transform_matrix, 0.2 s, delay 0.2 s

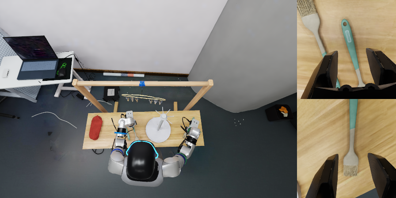R 247 -335 65, 23 -12 -97, -41 -91 2, 40. L 279 117 62, 15 3 -99, 21 -98 0, 40. Camera 62 -15 1161, 37 1 -93, 5 -100 1
right matrix: 0.881 -0.414 0.227 0.247 -0.396 -0.910 -0.122 -0.335 0.257 0.018 -0.966 0.065; gripper: 0.040
left matrix: 0.966 0.212 0.149 0.279 0.209 -0.977 0.030 0.117 0.152 0.002 -0.988 0.062; gripper: 0.040

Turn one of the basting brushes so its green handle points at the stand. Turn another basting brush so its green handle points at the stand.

right matrix: 0.852 -0.477 0.214 0.254 -0.461 -0.879 -0.123 -0.336 0.247 0.006 -0.969 0.061; gripper: 0.039
left matrix: 0.967 0.207 0.150 0.280 0.205 -0.978 0.031 0.117 0.153 0.001 -0.988 0.063; gripper: 0.039
